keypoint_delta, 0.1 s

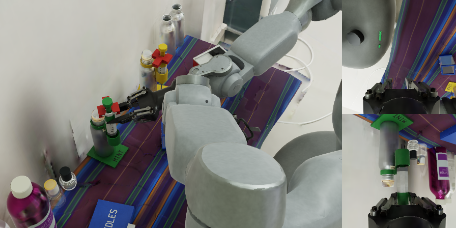R -151 878 690, -94 23 -24, 25 2 -97, 25. L 130 840 628, 33 82 48, -94 25 23, 29. Camera 1068, 0 78 62, 100 0 0

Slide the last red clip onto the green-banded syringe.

R500506500507501477494500525 L500500500496501501504499499
